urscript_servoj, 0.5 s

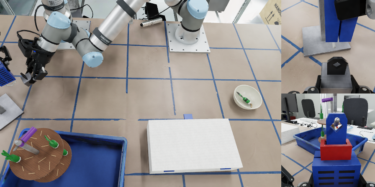R joints 18 -94 133 -79 -25 217, 434 -503 196, 77 57 -28, 59 -80 -1, 63. L joints -146 -138 -79 -6 92 -3, 390 -439 102, 43 -58 -69, -80 -60 0, 45. Camera 878 10 813, -50 6 -86, 2 100 6
servoj([0.3118, -1.6349, 2.3162, -1.3753, -0.4289, 3.7905]) # right
rq_move(73) # right
servoj([-2.5546, -2.4112, -1.3859, -0.1132, 1.6110, -0.0457]) # left
rq_move(124) # left

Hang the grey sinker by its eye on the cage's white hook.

rq_move(189) # right
servoj([-2.5534, -2.4734, -1.2932, -0.1352, 1.6125, -0.0535]) # left
rq_move(240) # left
